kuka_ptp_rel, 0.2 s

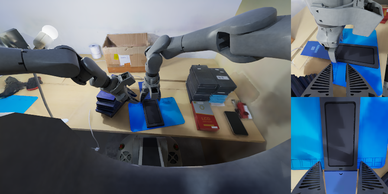R joints 1 -10 -116 -62 -23 39 51, 285 -1 27, 10 2 -99, -16 99 0, 113. L joints 2 72 106 -130 -59 39 -4, 228 85 109, 35 -46 -82, -91 -38 -17, 40. Base. Head 0 47. Camera -234 26 624, 68 0 -73, 1 -100 0

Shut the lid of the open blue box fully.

R: PTP_REL {A1 -0.60, A2 0.35, A3 -0.04, A4 0.59, A5 -0.47, A6 0.04, A7 -0.49}
R: GRIP(114.4)
L: PTP_REL {A1 1.80, A2 0.96, A3 -0.69, A4 0.14, A5 -4.70, A6 -1.98, A7 4.07}
L: GRIP(40.6)
